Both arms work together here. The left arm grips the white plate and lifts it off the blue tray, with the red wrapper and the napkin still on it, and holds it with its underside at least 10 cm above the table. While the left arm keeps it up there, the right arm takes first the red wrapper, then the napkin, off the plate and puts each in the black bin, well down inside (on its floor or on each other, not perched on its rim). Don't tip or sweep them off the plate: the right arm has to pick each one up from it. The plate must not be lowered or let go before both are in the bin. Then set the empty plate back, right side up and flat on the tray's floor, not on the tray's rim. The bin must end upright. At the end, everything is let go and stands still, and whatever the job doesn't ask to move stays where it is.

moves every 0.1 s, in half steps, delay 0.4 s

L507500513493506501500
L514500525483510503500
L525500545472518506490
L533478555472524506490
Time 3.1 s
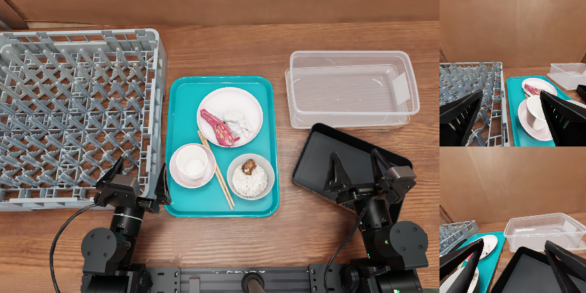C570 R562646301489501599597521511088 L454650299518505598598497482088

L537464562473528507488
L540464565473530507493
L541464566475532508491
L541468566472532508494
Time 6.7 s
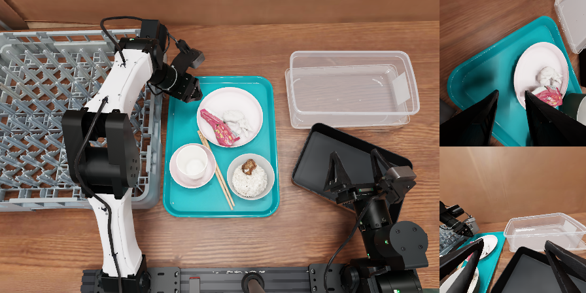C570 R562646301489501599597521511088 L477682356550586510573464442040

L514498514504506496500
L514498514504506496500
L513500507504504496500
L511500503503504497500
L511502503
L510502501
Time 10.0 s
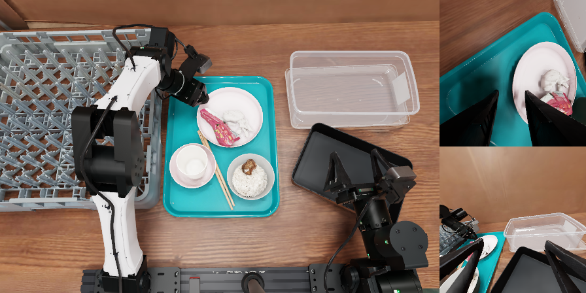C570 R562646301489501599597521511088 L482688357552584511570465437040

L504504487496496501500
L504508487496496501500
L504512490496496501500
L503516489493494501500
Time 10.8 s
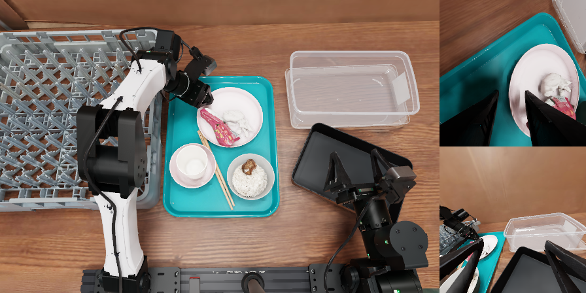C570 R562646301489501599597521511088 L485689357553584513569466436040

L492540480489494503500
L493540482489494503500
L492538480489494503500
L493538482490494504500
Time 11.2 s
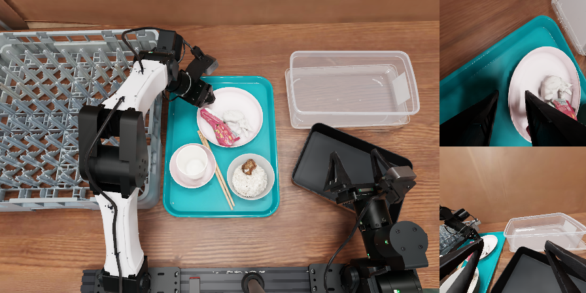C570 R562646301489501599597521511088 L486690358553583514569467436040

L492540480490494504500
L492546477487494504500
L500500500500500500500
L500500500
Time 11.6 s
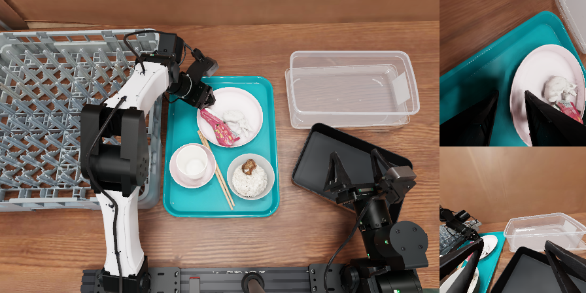C570 R562646301489501599597521511088 L486692358554583514569467436040

hold
hold
hold
L500512497492496503486
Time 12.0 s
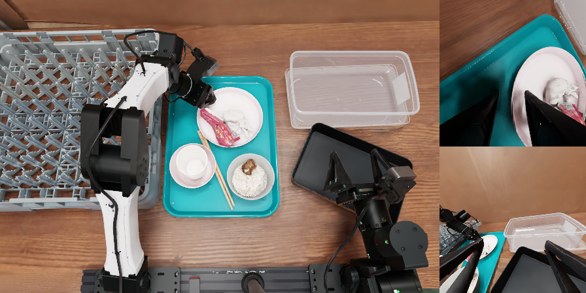C570 R562646301489501599597521511088 L487692359554583516569467435040

L500520494483492506486
L500518494483492506484
L496514496489492506490
L493512496493494504488
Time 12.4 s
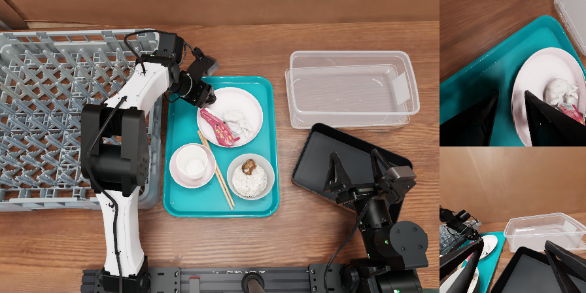C570 R562646301489501599597521511088 L487692359554583516569467435036

L492508494494494506493
L492508494494494506495
L492508494494494506500
L490508496494494506500
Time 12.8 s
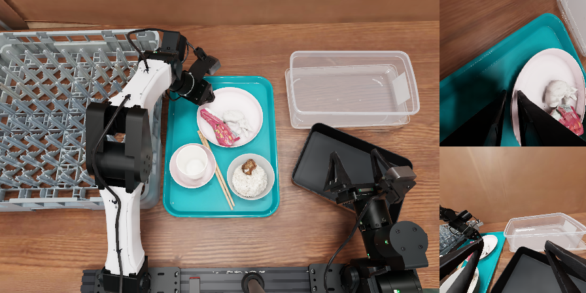C570 R562646301489501599597521511088 L488693359554583512569465437015

L490506496494494506500
L489506497494494506500
L489506497496494504500
L489506497497494506493
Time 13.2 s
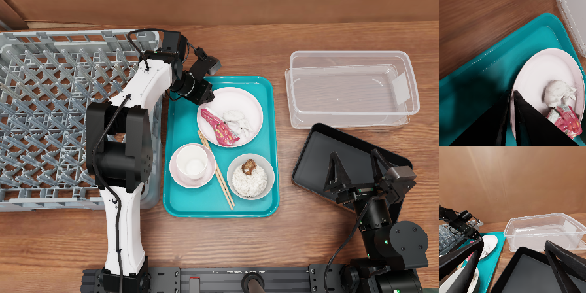C570 R562646301489501599597521511088 L488693359554583512569464437008

L490508496497494506493
L489508497497494506494
L486508497496494507494
L486510497497494508494
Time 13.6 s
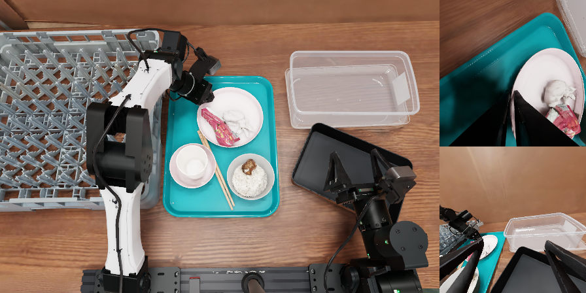C570 R562646301489501599597521511088 L488693359554583511569464437007

R484496507493494496500 L484500499497494508494
R469490511489490492500 L484490499497494508494
R446476520482482484500 L484466499497494508494
R436456524483478480500 L486446500499494507495
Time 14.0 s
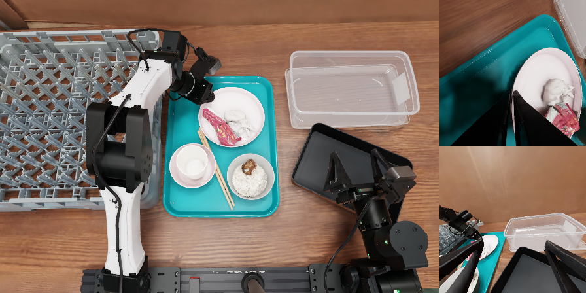C570 R562646301489501599597521511088 L489692359555583511568462437006

R438452525484480479500 L487422501500494506495
R442458524486480480500 L494398503
R455466520489486483500 L499392507507496499495
R453468521489484483500 L501382501508496497495
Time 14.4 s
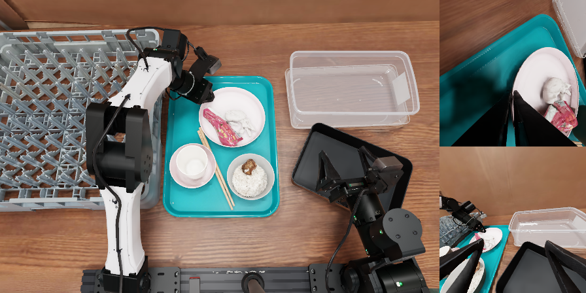C570 R556647303480513597597518517088 L488691358554584508569462439006

R446466523486482483500 L506368497510496496495
R453466521490484484500 L507374496511494494495
R448462521489482483500 L514374486511494494495
R441464520486478483500 L517376469508494494495
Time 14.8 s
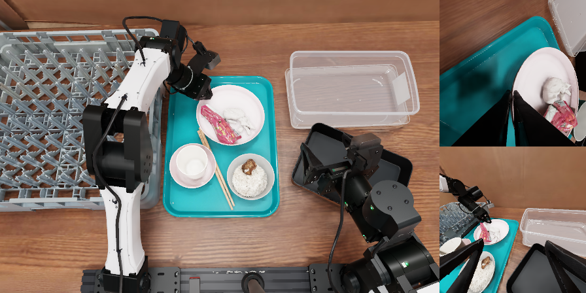C570 R546643307471527592596512527088 L487684356552585504570460441006

R449462520490480487500 L516394470507496493495
R442466521490478487500 L520396463508496494495
R431470521484474484500 L520398449506494494495
R441470517490478490500 L516416453503494494495
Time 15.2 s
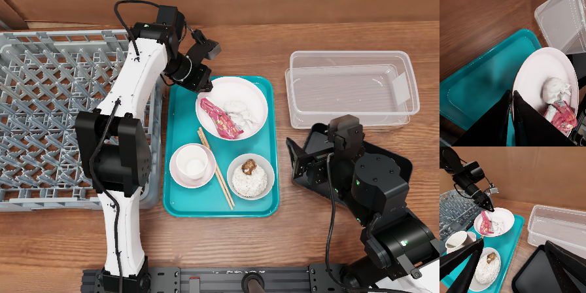C570 R538641310466541585594507535088 L488672355552585505570461440006

R436476518489476489491 L507438465501494496495
R428484518483474486491 L499464479500494497495
R436482518489478492495 L494480480496494499495
R436488518489476492488 L496478482497494497495
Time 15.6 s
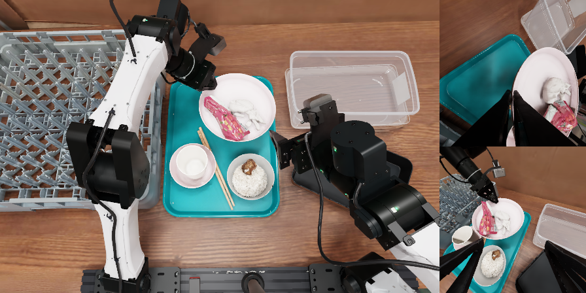C570 R529639315463554575590503543088 L492661350553584508569462439006

R436492516487476490488 L494476483497494497495
R432494520489476492494 L494476483497494497495
R441500514490480493483 L496476484
R451498510493482493483 L496476484
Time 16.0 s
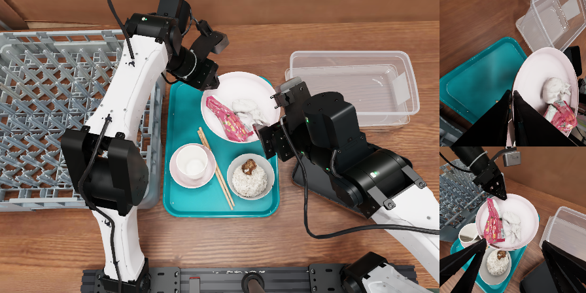C570 R520639318460565565586501551076 L493658349553584509569462439006

R456498510496484496493 L496476484
R462496507497486497500 L496476484
R467498504496488499500 L496476484
R470496504496488499500 L497474486
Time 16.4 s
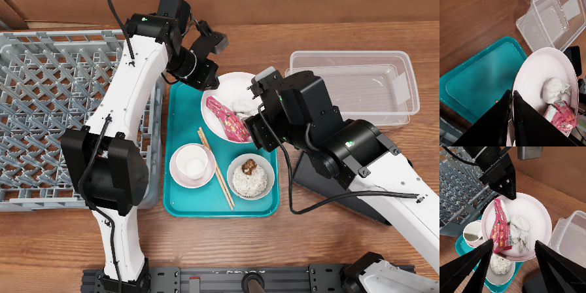C570 R512641321459573555581501559055 L493658348553584508569462439006

R470496504496490499500 L497476492
R470496504497490497500 L499482493
R469496503499490499500 L499486493
R476494501500490500500 L499488493
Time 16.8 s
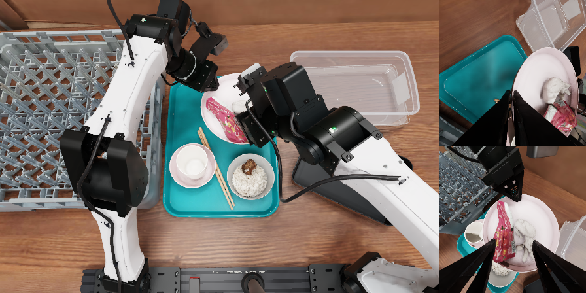C570 R508643323459576551578501562052 L492658347553584508570461440006

R483492500500492500500 L499488493
R487492499500494500500 L499488493
R487490499501494501500 L499486493
R487492499500494503500 L497486494
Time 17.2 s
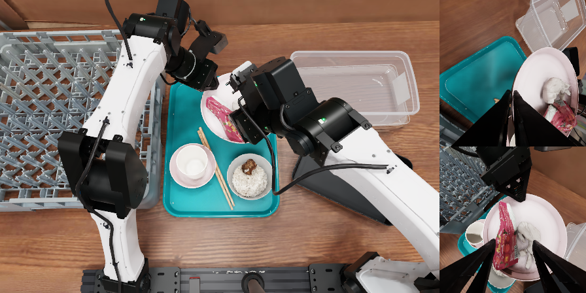C570 R505643324459578548577501564052 L492657347553584509570461440006

R487492499 L499486496
R487492499 L499488496
R489492500 L499488496
R489492500 L499488496
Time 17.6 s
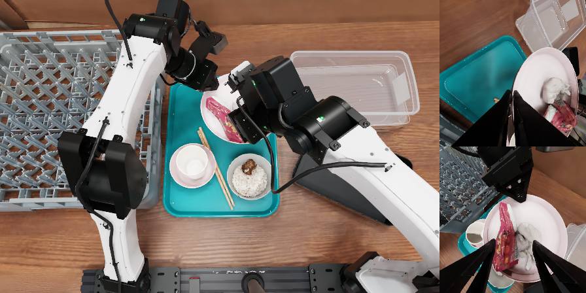C570 R505643324459578547576501565052 L492657347553584508571461441006

R489492500 L499490496
R492494500 L499490496
R493496499 L499490499
R496498499 L499492499
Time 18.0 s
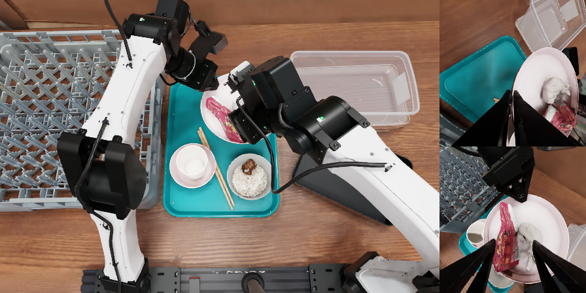C570 R504643324458578547576502565052 L492656347553584508570461441006

L499494499
L497494500
L497494500
L497494500
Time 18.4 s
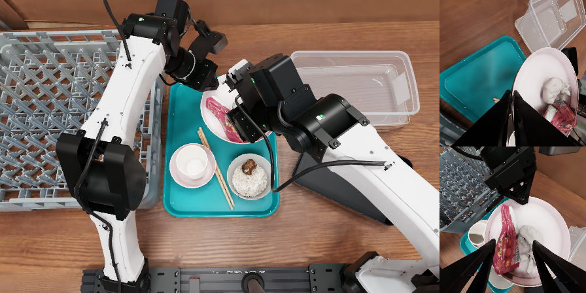C570 R503642324457577546575502566052 L492656347554584509570461441006

L499494499
L497494500
L497494500
L499496501
L500496500
L497496500
L497496500
L497496500
L497496500
R496504501 L497496500
R492510503 L500496500
R490512504499500501500
R490512507
R490512507497500503500
R489510506
R489510506
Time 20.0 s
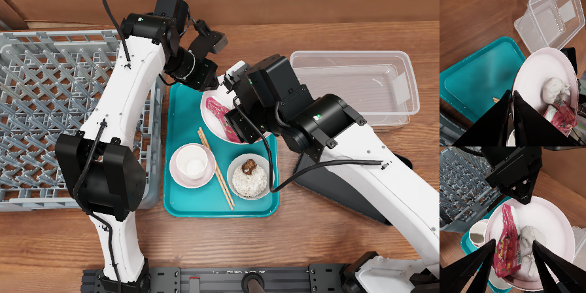C570 R502643323457578545574502567052 L493655346554584509570461441006

R487508507499500504500
R487506507
R486510506499500504500
R486510506
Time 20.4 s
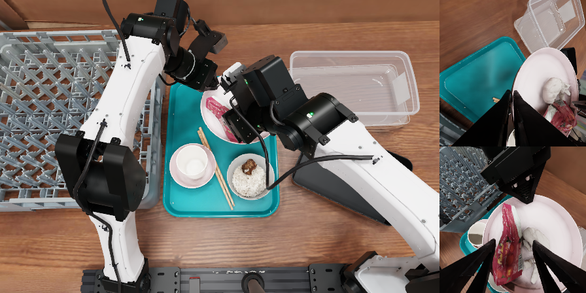C570 R501646324457579544574503568052 L493655346554584509570461441006

R490510504499500507500
R492514503
R494520500
R499528499494502500500
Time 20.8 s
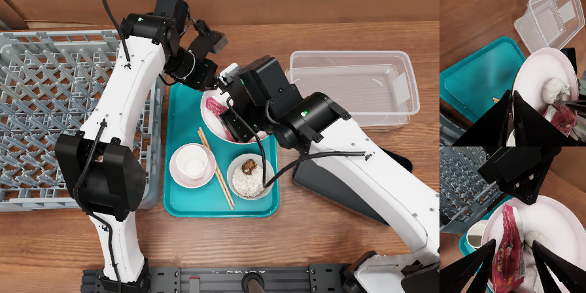C570 R500648325456579543573503568052 L493655346554584509570461441006

R500536497493502499500
R500538497494502500500
R501536496494502500500
R504540493493502499500
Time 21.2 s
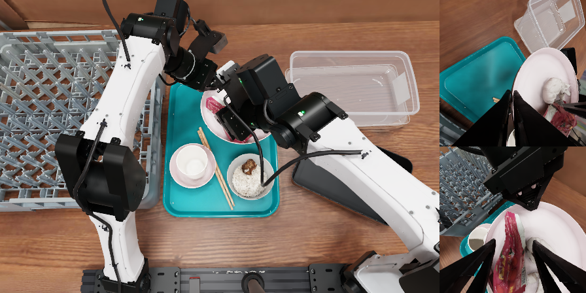C570 R497647326453577544572504569052 L493655346554584509570461441006

R504542493493502499500
R504542493493502499500
R506544492493502499500
R506544492493502499500
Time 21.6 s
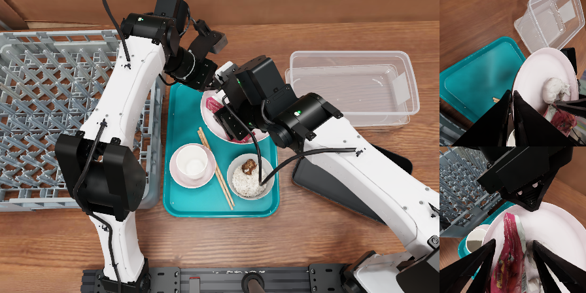C570 R497649327453576544572504569052 L493655346554584509570461441006

R506542492493502499500
R506542492493502499500
R507542490493502499500
R507542490493502499500
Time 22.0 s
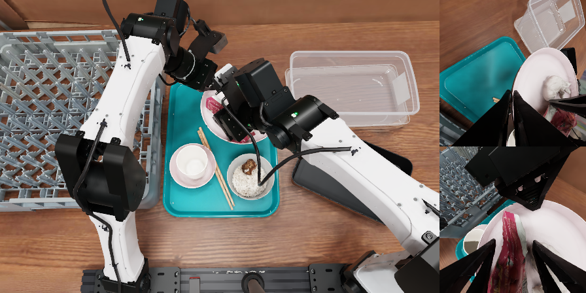C570 R496651327453576544572504569052 L493655346554584509570461441006

R507544490493502499500
R507544490493502499500
R508546489492504497500
R510552487490504496500
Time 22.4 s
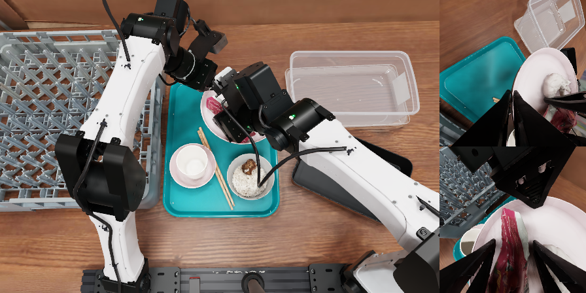C570 R496654328453576544572505570052 L493655346554584509570461441006

R511556486490504496500
R500500500500500500500
R500500500
hold
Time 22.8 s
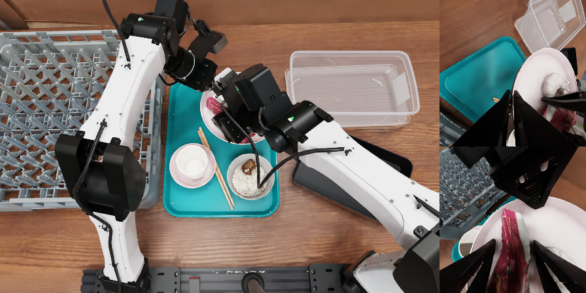C570 R496655328451575545571505570052 L492655346554584509571461441006

hold
R500504500
R503522497500500500495
R506540494500500500495
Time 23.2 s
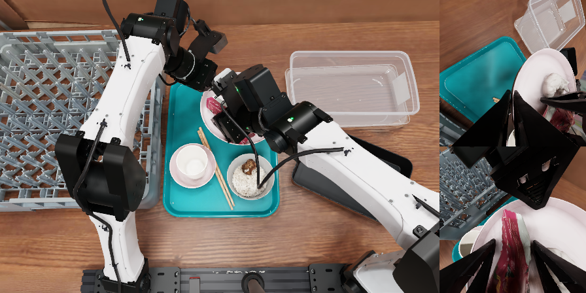C570 R495655328451575545571505570052 L493655346554584509570461441005

R507544493499500499494
R513544487494500497494
R516540487493502493495
R517540486493502493500
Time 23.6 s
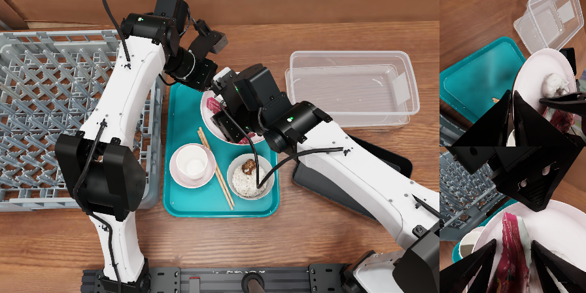C570 R494654329450573546571505570049 L493655346555583509570460441005

R518538487493502493500
R518538487493502493500
R518540487493504493500
R518538487493504493495
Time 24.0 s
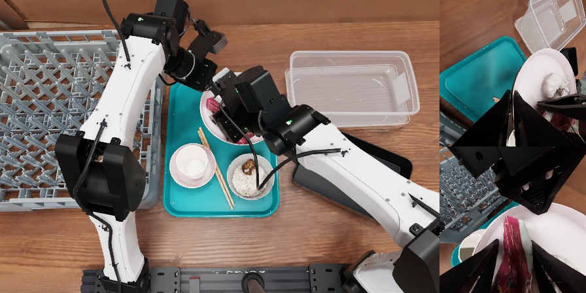C570 R493655329447571546570506571042 L492655346554584509571461441005

R518538487493504493495
R520538489493504493494
R521538490493504493494
R521538490494504492494
R521538490494504492494
R521538490494504492495
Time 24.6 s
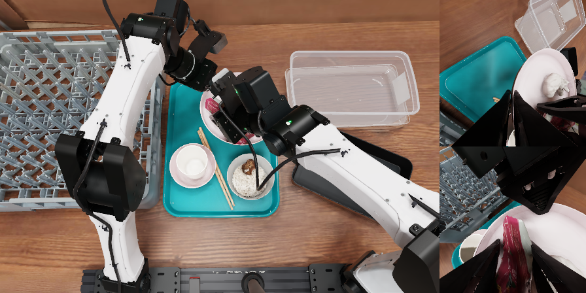C570 R493655329447571546570506571037 L492655346554584509571461441005

R521538490494504492495
R521522490494504492507
R523506489494504492500
R521476490494504492500
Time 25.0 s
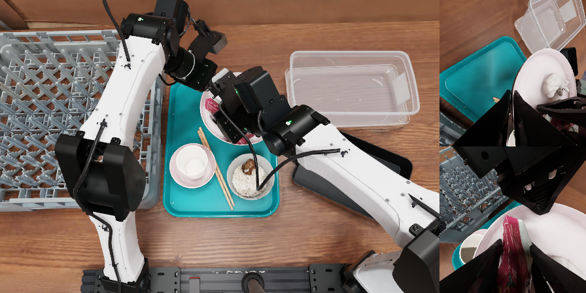C570 R493655329447571546570506571034 L492655346554584509571461441005

R518446493496504493500
R513420499
R506398506507502504500 L494502503
R518386496511502508500 L493504504503500506495
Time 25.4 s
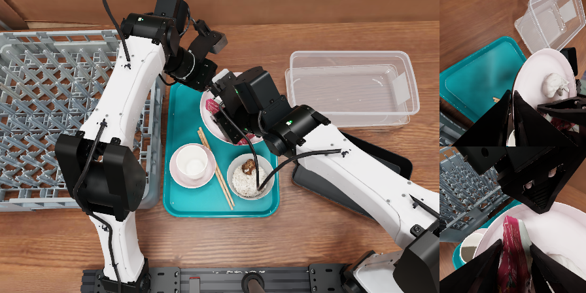C570 R494655328448573545570506571034 L492655346554584509570461441005

R535382482511502508500 L493504504503500506495
R531404483511500508500 L493504504503500506495
R516424499514500511500 L493504504503500506495
R507454504508500508500 L493504504503500506495
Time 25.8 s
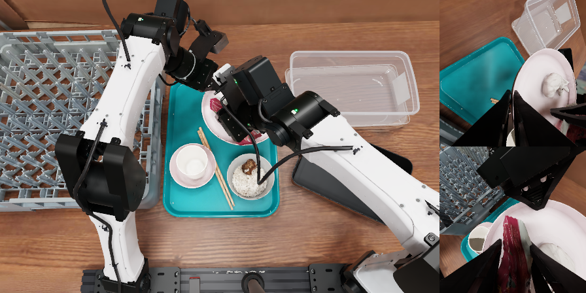C570 R496648325453579541571506570034 L493654346556582508569458441005

R506470503506500506500 L493504504503500506495
R506470503506500506500 L493504504503500506495
R506470506506500506500 L493504504
R504470504506500506500 L494502503
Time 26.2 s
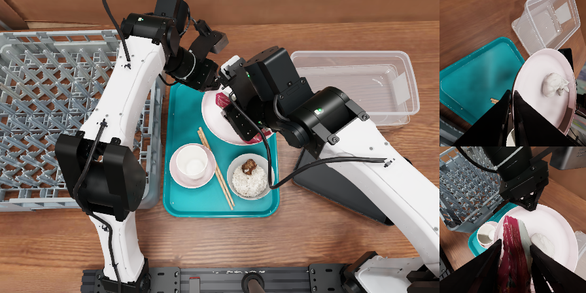C570 R500639323453577543571505570034 L493654346556582508569458441005

R504470504506502506500 L496502501
R506468506507502507500
R506468506507502507500
R506468506507502507500
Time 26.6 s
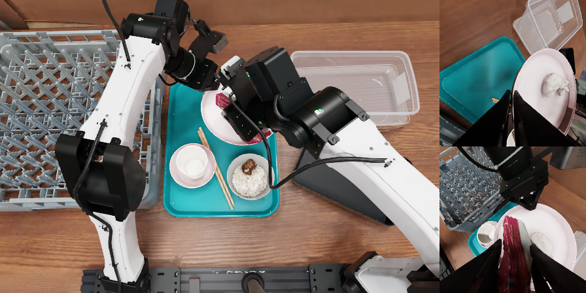C570 R500639322453577542571505570034 L493655346555583508570460441005

R506470506506502506500
R504470504506502506500
R504470504506500506500
R504470504506500506500
R503470503506500506500
R503470503506500506500
R503472503506500506500
R503470503506500506500
R503472503506500506500
R503472503506500506500
R503472503506500506500
R503472503506500506500
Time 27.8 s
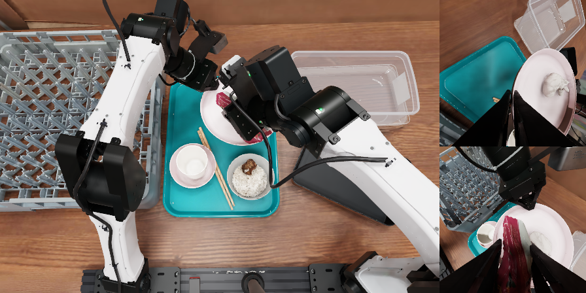C570 R500638323453577543571505570034 L492655346554584509570461441005

R503472503506500506500
R501474501506500506500
R500480500
R500490500
R499496501
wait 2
R527500496500506500500
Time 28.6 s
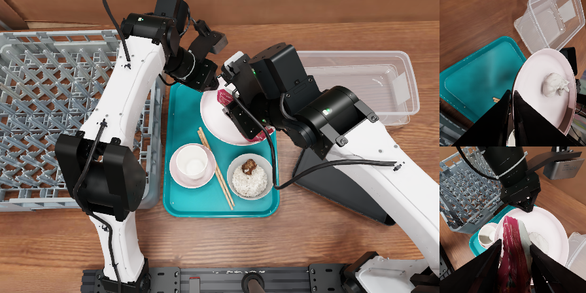C570 R500635323451575544571505570034 L492655346554584509570461441005

R554500492500512500500
R579506483499518499500
R588520475496520496500
R589534473493520493500
R564538482490516493500
R565538483490516493500
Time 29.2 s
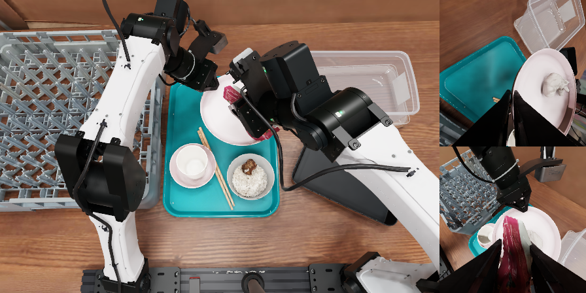C570 R505632323451573548574505568034 L492655346554584509570461441005

R574540480490518493500
R589540476490522493500
R564532482493514493500
R562536480493514493500
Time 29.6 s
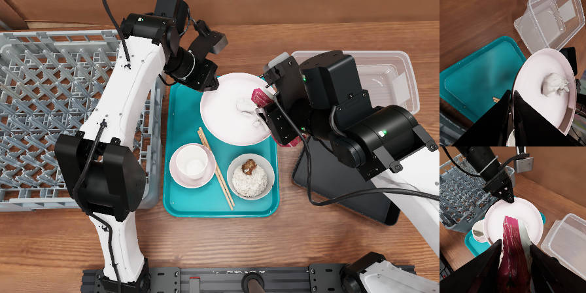C570 R517631320455572553579504561034 L492655346554584509570461441005

R571546477490514493500
R585550475490518493500
R559542480492512494500
R552550479490510496500
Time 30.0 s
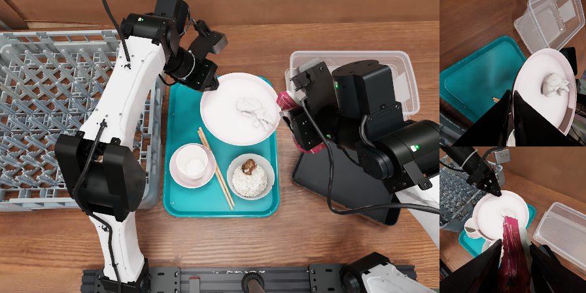C570 R529631318461572557585504553034 L492655346554584509570461441005

R559562477487512496500
R574570475487516496500
R551554480490510496500
R545560480492508497500
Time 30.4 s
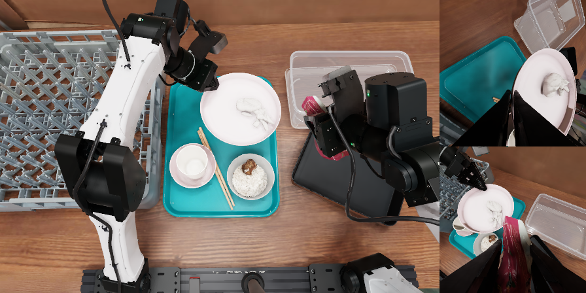C570 R541633315468573561590502544034 L492655346554584509570461441005

R549570482492508497500
R562582477490512499500
R541566482490508499500
R540566480490506499500
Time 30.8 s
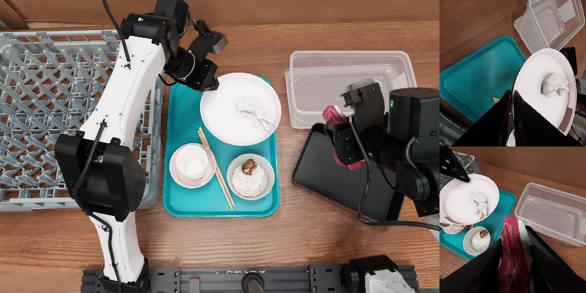C570 R552638313475574562593502536034 L492655346554584509570461441005

R545570480493508499500
R558584476492512500500
R537568480492506500500
R535568479490506501500
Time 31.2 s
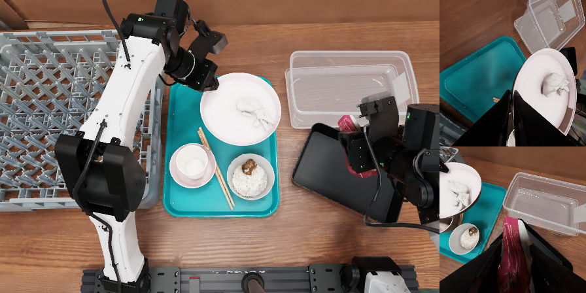C570 R561645311481575564596501528034 L492655346554584509570461441005

R542572480492508500500
R554584475490512501500
R534570477490506501500
R528574477490504501500
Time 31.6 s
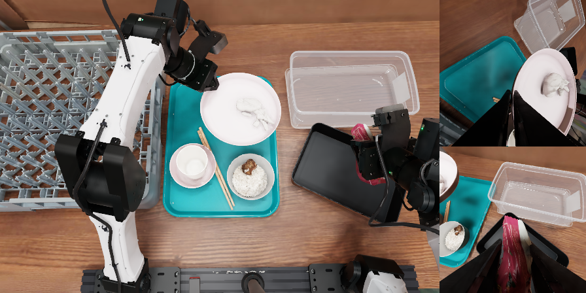C570 R571653309486575565598500521034 L492655346554584509570461441005

R533580479492506503500
R538596473489508503500
R525608475487504504500
R511616477489502506500
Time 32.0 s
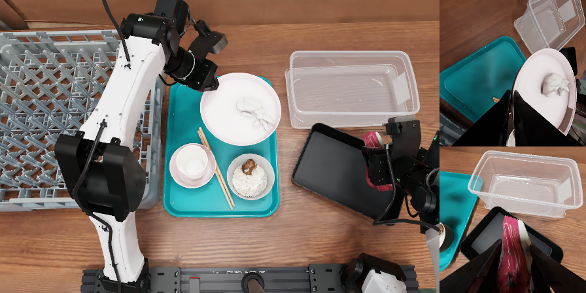C570 R579660307492575566599499513034 L492655346554584509570461441005

R499610476487500507500
R490614473486500508500
R489614477487498507500
R484604473486498508500
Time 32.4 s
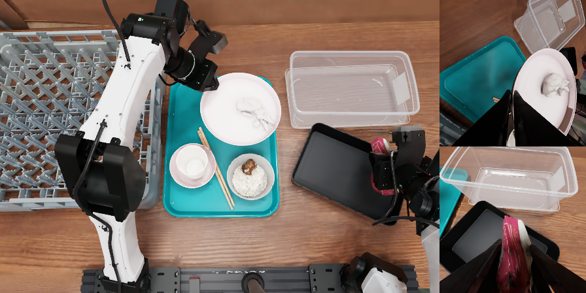C570 R587670307497573568600496508034 L492655346554584509570461441005

R483592469484500510500
R484578473487500507500
R484562473487500507500
R483552469486500508500
